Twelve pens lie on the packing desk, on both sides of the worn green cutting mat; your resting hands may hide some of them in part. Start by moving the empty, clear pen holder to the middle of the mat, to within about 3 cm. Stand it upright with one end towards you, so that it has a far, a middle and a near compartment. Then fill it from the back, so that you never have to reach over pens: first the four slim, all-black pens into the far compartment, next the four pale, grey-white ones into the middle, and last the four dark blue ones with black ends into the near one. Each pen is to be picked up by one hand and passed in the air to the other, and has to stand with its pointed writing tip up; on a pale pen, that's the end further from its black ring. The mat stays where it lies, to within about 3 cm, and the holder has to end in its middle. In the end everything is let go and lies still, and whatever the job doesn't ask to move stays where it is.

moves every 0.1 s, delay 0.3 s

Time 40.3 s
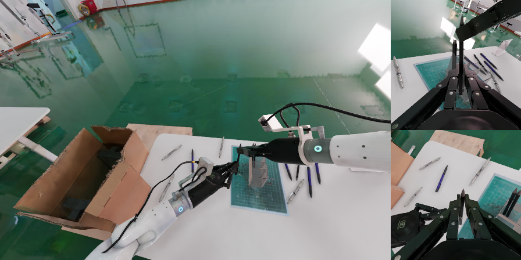C549 R526626332450570550586534538008e598554231 L526639325578521560563471428008e421600218

R500500500500500500493 L500500499500500500524
L494498495501500499519e490497499
L488496492501500499506e485495494
R507495505504500498493 L485497490499500498500
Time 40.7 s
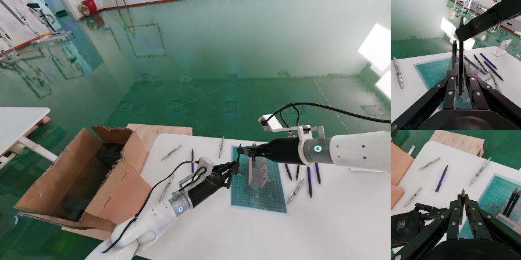C549 R526626332450570550586534538008e598554231 L526638325578521560563471428018e420600218

R515490510508500497493 L488493489501500498500
R525487515511500496493 L491492488502500498500
R529486517512500494493 L492492488502501498500
R519491512508501496493 L496496492
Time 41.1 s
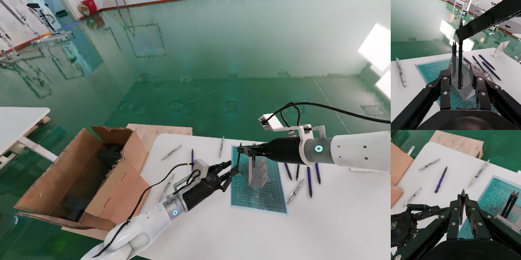C549 R528624333451569553586531540008e599554230 L522636323578518560562471427031e417598216

R517492510507500497493 L497497494501500498500
R520492511509500496493 L496496494
R523491512509502496493 L497497493500500498500e496499494
R515495507505501497493 L498497495
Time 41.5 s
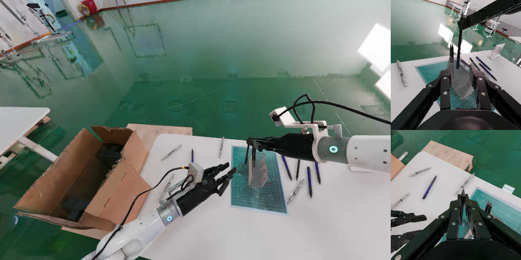C549 R536620338455565562588519544008e602555225 L520633319579514560561471426031e415598212

R512496506504500497493 L498500495
R512496506505500497493 L499500495500500499500
R511497506505501498493 L498500496
R509498504503501498493 L499500497
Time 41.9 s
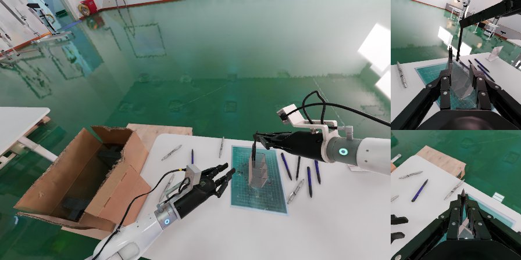C549 R543617342458561568589511545008e604556222 L519631318579512560561471426031e415598210

R508497504503500498493 L499499497501500499500
R508497504503500498493 L499500498
R508498504503501499493 L499501497e497499500
R508498503503500499493 L500499497e495498501
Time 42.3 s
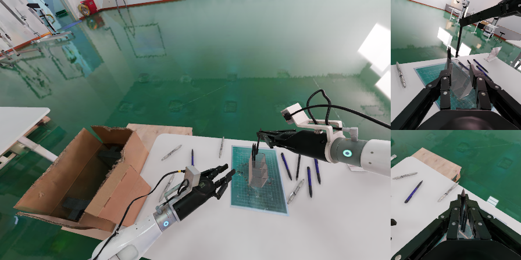C549 R547617343461558571589505545008e605557220 L518630317579511560560471426031e415598209

R505499502 L499501498
R503499501 L499502498
L499502498
L499502499
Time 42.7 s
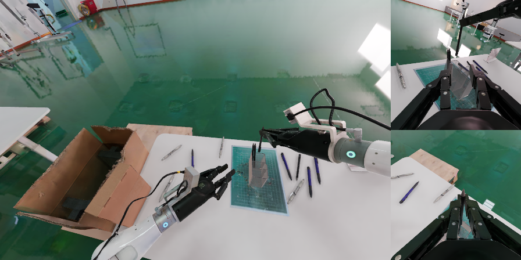C549 R549616345461556573589502546008e605557219 L518629316579510560560471426031e414598209

hold
hold
L499502499
L499502499
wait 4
R501514498
R502529495
R501538493
R500536495
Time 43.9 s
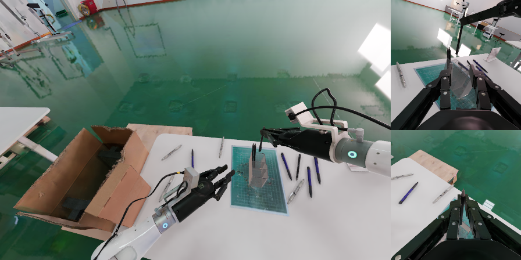C549 R550616345462556574589502545008e605558218 L518630316579510560560471426031e414598209

R500530497
R500531496
R499532496
R499523496
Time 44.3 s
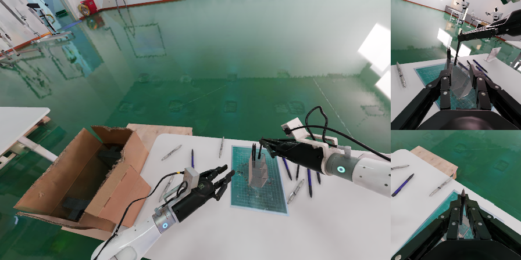C549 R551630342462556573589501546008e603565216 L518630316579510560560471426031e414598209

R499515498
R500513500
R499514497
R498508498 Le496498504
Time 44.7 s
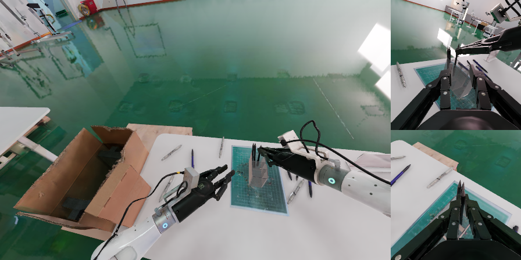C549 R551641341462556573589501545008e599571215 L518630316579510560560471426031e414597209

R498502500501501501525 Le495498505
R498502500500500501525
R501497496500500500520
R503491494500501500505
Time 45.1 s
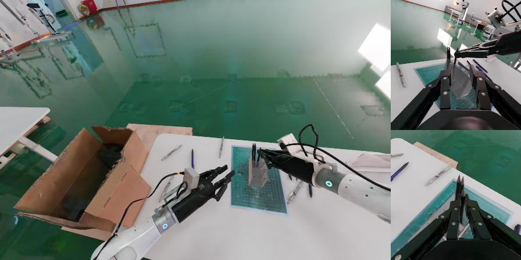C549 R551645341462556574589502545010e597574214 L518630315579510560560471426031e413597209

R509487487499501499500
R512483482498502500500
R519485487497504500496
R522492491496506499500
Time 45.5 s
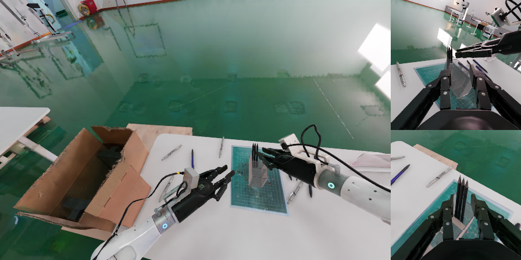C549 R551642338462555574590503544031e600572212 L518630315579510560560470426031e412597209

R527499495494509499500
R529503497494511498500
R533507500494512498500
R533511502494513498500
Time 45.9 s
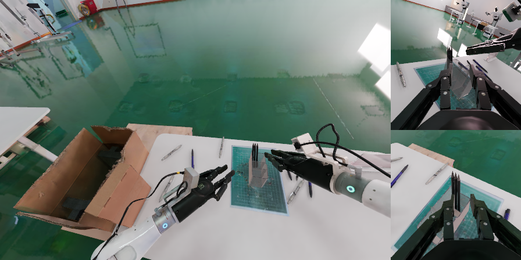C549 R559638334467559574593507536028e606566207 L518630316579510560560471426031e412597210

R534515503493515498500
R532516504494514497500
R521509504496508498500
R521511504496510499500 Le496498504
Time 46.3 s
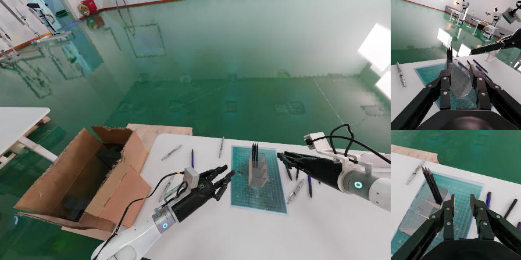C549 R573641334483567572598510515028e608563208 L518630316579510560560471426031e412597210

R528515505495515499500 Le496498505
R520512503496510498500
R520513502496510498500
R525515504496514498500
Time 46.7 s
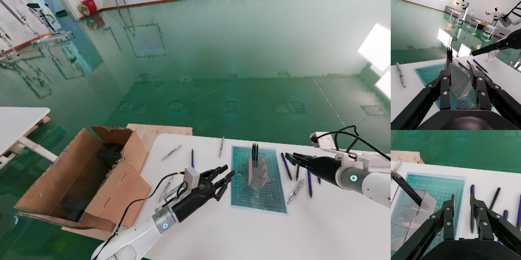C549 R583647336496572569599509496028e605565212 L518630315579510560560471426031e412597210

R519511504497510498500
R514509503497508498500
R516508503497510499500
R513508503498509498500
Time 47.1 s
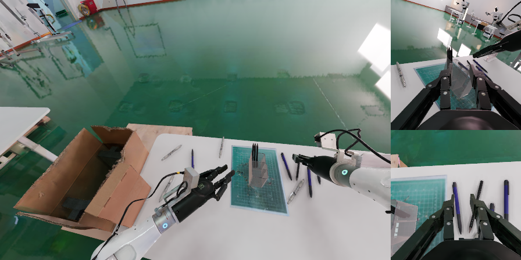C549 R592653337509576565597506479028e599568218 L518630316579510560560471426031e411596210

R510506503498507498500
R508506501498505499500
R508504501499505499500
R508503501499505499500
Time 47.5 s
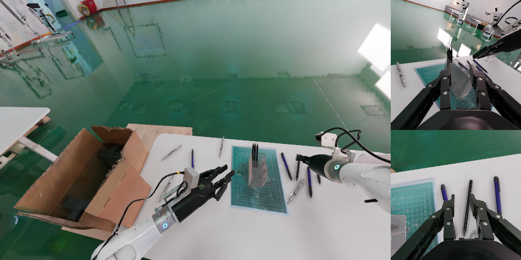C549 R598656338519578560594504466028e595570223 L518630316579510560560471426031e411596210

R506503502499504499500
R507503502499504499500
R506503501499505499500
R504501501500503499500
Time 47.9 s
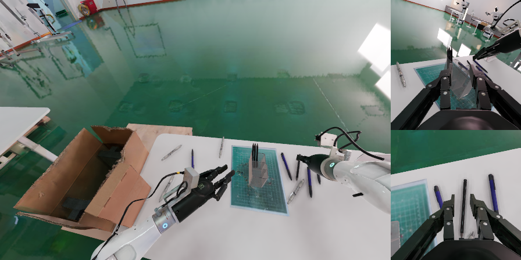C549 R601658339523579557592502460028e591571226 L518630316579510560560471426031e411596210

hold
hold
hold
hold
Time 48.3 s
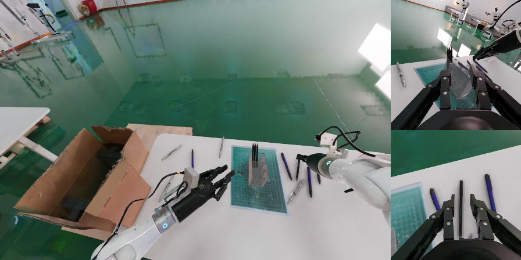C549 R603659339527579556590501456028e589571228 L518630316579510560560471426031e411596211

R501510502501501500500 L502498500501501500500
R500520504503501500500 L504497499502502501500
R498526501 L506495498504503502500
R498525501 L507494498505503502500
R498519502 L508492498505504502500
R497514501 L509492497505505503500
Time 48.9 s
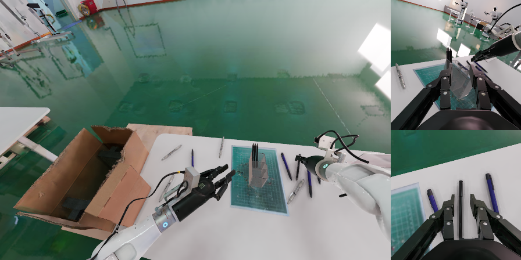C549 R603664340528577557589502455028e587574228 L519629316580510559559473424031e411596212

R498508501501500500485 L509491497506505504500
R499506500500500500485 L510490496507505504500
R499503500500500500477e503495503 L511490496508505504500
R499500501500500500485e504494503 L511489496508506504500
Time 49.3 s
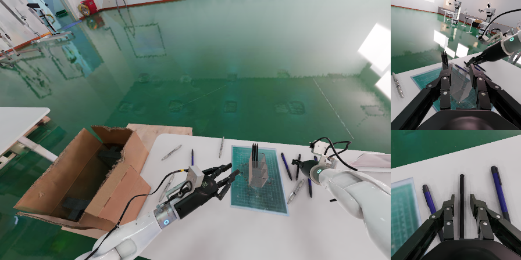C549 R603672340528577558589502455026e584576228 L522626315583509555556481419031e410596215

R500500500500499500493 L512487495508507504500
R501500500500500500493 L511487495509507504500
R501496500500500500493 L511487495509506504500
R500492500 L510488494509506504500
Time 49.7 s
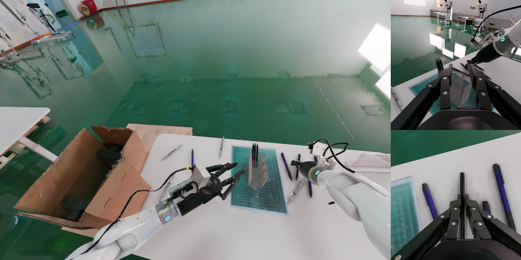C549 R603673340527577558589502455008e584576228 L527622313587508549550493414031e409595219

R501483499499500500493 L510487494509507504500
R500476499498501501493 L509487494509507504500
R492472498496502505493 L508487494510507504500
R485472495494503509493 L507488493510507504500
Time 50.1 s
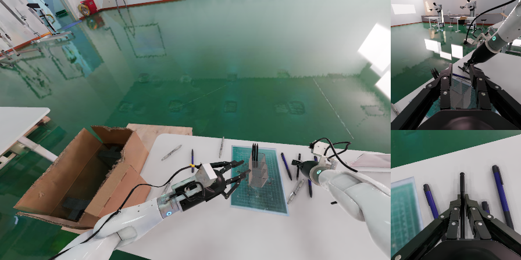C549 R602670340527577558589503455008e586574228 L531617311590508543542507410031e408593224

R479472492494503511493 L506490493508506504500
R476474490493504511493 L504491493508506503500
R479481491494503509493 L503493495506505502500
R476481492495502509493 L501494496505504502500
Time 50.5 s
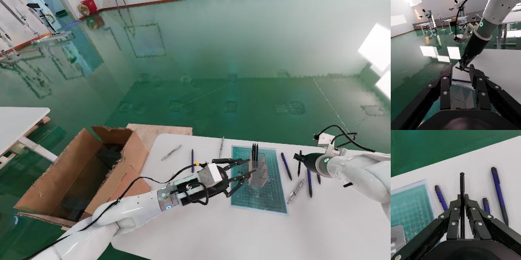C549 R598659339521583552587507452008e589567232 L534612309593508535533522408031e406591230

R475480487493503510493 L501493495505504503500
R472477489493503511493 L501493494506505503500
R482486494496502506493 L500496497504503501500
R483488491496502506493 L499498496503502501500
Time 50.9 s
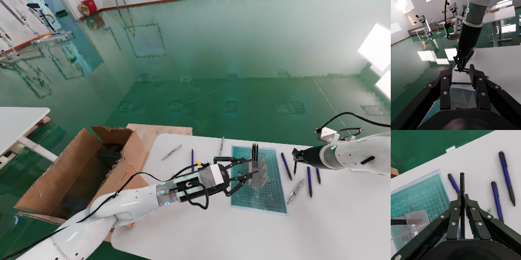C549 R589651335512589544583515447008e590560236 L535609307595508529526531408031e405589234

R477484486495503509493e502482506 L500496495504503502500
R472477488495503511493 L500494494505504502500
R483486491496501506493 L500495496504503501500
R482487490496502506493 L499497495504503501500
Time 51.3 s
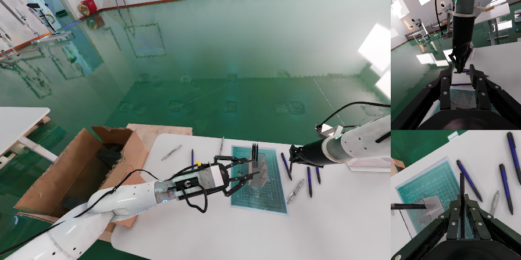C549 R581644331502593537579521442008e590554240 L535607305596509526521537409031e404587236

R475483486494503509493 L497497495504503502500
R472478486494503511493 L497495495504503502500
R481486491496502507493e503483503 L499496496503502501500
R481487489496502507493e504482501 L499498495503502500500
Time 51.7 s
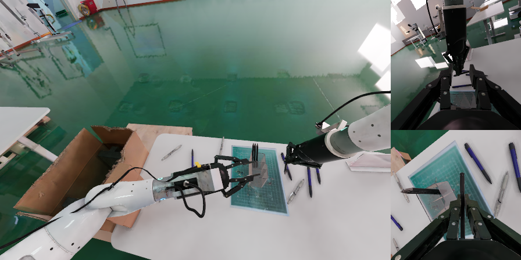C549 R572638326493595531574526438008e590548242 L535605303597509522516543411031e403586238

R478482486495503509493 L498498494504503500500
R474479484494503510493 L497497494504503501500
R483487489496502506493 L498496496
R481486490496502507493 L497497496503501500500
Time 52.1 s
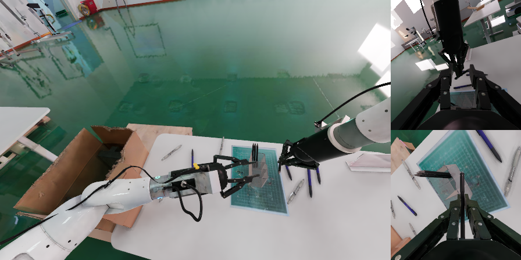C549 R563631322482595525568530433008e590542243 L534604301598510519512548413031e402585239

R478483486495503508493e503483500 L497499495503501499500
R476481487495502508493e504481499 L497500493502501499500
R484486490496501506493 L498500495
R487489492497502505493 L498500495501501499500
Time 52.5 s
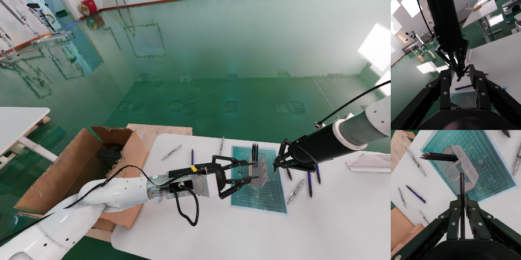C549 R555625316472594519561533428008e590538244 L533602300598509517510552415031e401584239

R487491492497501505493 L498500496502500498500
R489491494498500504493 L499501496
R492492495498501503493e504488498 L500501495500501498500
R492493496e504487497 L499499497
